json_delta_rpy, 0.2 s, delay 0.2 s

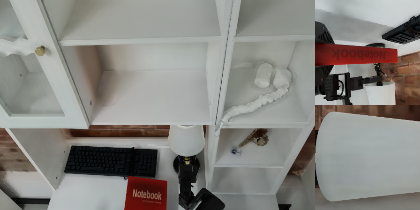R 713 -17 180, 100 1 -3, 1 -100 0, 26. L 406 207 102, 57 -80 -18, -1 -22 98, 37. Camera 6 10 1239, 66 8 -75, 5 -100 -6

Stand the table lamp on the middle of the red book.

{"right": {"position": {"x": -0.6, "y": 0.7, "z": 15.2}, "grip": 0.00}, "left": {"grip": 0.00}}
